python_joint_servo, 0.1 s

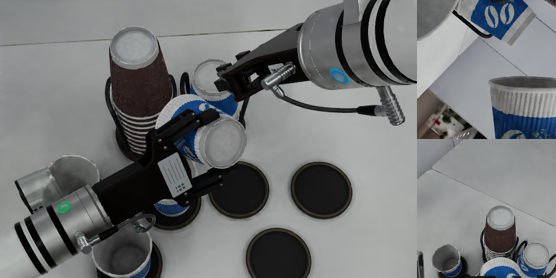R joints 72 98 -89 -107 -129 -110 217, 404 4 364, 48 38 -79, 57 -82 -5, 17. L joints -11 -106 110 67 39 53 -191, 388 27 248, 46 -89 -1, 55 28 78, 58. Camera 110 57 782, 47 -4 -88, -8 -100 0
right.servo_j([1.262, 1.710, -1.554, -1.863, -2.253, -1.911, 3.786])
right.gripper.move(0.017)
left.servo_j([-0.197, -1.849, 1.919, 1.162, 0.686, 0.934, -3.341])
left.gripper.move(0.058)

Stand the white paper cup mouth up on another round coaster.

right.gripper.move(0.016)
left.servo_j([-0.172, -1.917, 1.813, 1.160, 0.824, 0.988, -2.936])
left.gripper.move(0.055)
